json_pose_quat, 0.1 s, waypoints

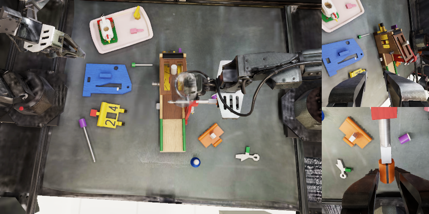R -20 -138 170, -2 -4 -100, 100 1 -2, 19. L 67 267 243, 7 -66 -75, -22 -74 64, 29. Camera -225 26 863, 25 2 -97, 5 -100 0
{"right": {"position": [-0.020, -0.138, 0.170], "rotation": [0.008, 0.705, 0.709, -0.020], "gripper": 0.019}, "left": {"position": [0.067, 0.267, 0.243], "rotation": [0.349, 0.930, -0.090, 0.070], "gripper": 0.029}}

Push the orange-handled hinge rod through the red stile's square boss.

{"right": {"position": [-0.020, -0.130, 0.166], "rotation": [0.013, 0.705, 0.709, -0.024], "gripper": 0.001}, "left": {"position": [0.069, 0.265, 0.233], "rotation": [0.336, 0.936, -0.090, 0.056]}}
